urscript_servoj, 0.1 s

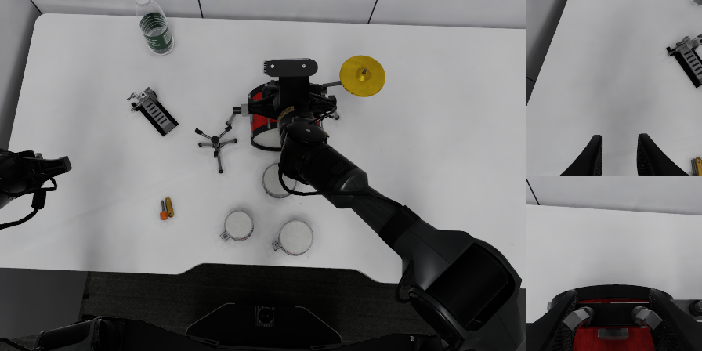R joints 46 118 -89 -55 36 75, 457 -6 182, 77 9 -63, 12 -99 0, 46. L joints 15 60 -55 0 55 0, 264 386 256, 51 16 -85, 29 -96 -1, 22. Camera 100 16 864, 27 2 -96, 6 -100 0
servoj([0.7946, 2.0527, -1.5459, -0.9580, 0.6291, 1.3094]) # right
rq_move(137) # right
servoj([0.2588, 1.0426, -0.9522, -0.0053, 0.9548, 0.0026]) # left
rq_move(199) # left

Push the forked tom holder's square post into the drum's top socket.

servoj([0.7923, 2.0733, -1.5397, -0.9790, 0.6143, 1.3354]) # right
rq_move(252) # right
rq_move(198) # left
